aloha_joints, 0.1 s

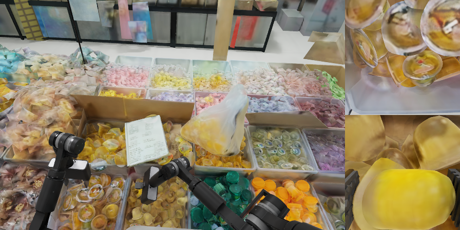R joints -49 111 48 -42 28 61 -53, 520 166 5, 16 43 -89, 98 0 18, 53. L joints -111 -90 104 -109 -6 130 -15, 483 430 114, 0 1 -100, -3 -100 -1, 80. Camera -20 24 1006, 73 2 -68, 5 -100 3
[-1.930, -1.567, 1.807, -1.907, -0.099, 2.263, -0.261, 1.00, -0.850, 1.935, 0.834, -0.725, 0.486, 1.064, -0.932, 0.66]

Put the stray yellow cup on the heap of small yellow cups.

[-1.930, -1.567, 1.807, -1.907, -0.099, 2.263, -0.261, 1.00, -0.851, 1.932, 0.833, -0.729, 0.487, 1.065, -0.931, 0.85]
